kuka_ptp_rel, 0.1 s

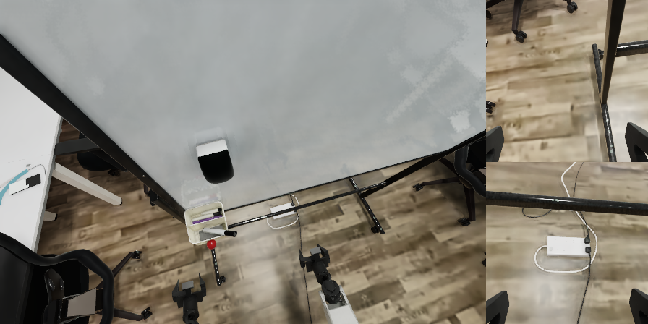R joints 5 -8 0 97 0 -41 -1, 604 -285 551, 78 -8 -62, 1 -99 15, 89. L joints -5 10 0 -98 0 40 0, 608 299 563, 80 10 -59, 0 -99 -17, 89. Torso joints -520. Base. Camera 624 61 1588, 45 -12 -89, -23 -97 2

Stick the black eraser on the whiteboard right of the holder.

R: PTP_REL {A1 0.07, A2 0.00, A3 0.00, A4 2.18, A5 -0.40, A6 0.00, A7 1.03}
L: PTP_REL {A1 -0.54, A2 1.13, A3 -0.65, A4 -2.14, A5 -0.32, A6 -0.62, A7 1.17}
L: GRIP(89.3)
